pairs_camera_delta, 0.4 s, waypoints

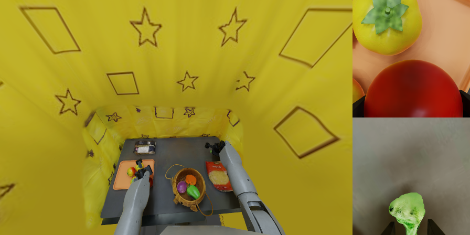R 337 312 954, -8 49 87, 39 -79 48, 26. L -253 433 833, -22 35 91, 86 -37 36, 68. Base. Camera 985, 0 -69 -73

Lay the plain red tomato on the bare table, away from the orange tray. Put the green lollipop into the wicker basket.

R: position x=-40 y=-26 z=-86 rotation rx=-1.1 ry=-6.3 rz=+0.5 grip=-26 | L: position x=+50 y=-56 z=-30 rotation rx=+1.7 ry=+7.5 rz=+4.8 grip=-41 | base forward=+0 left=+0 turn_left=+0.0
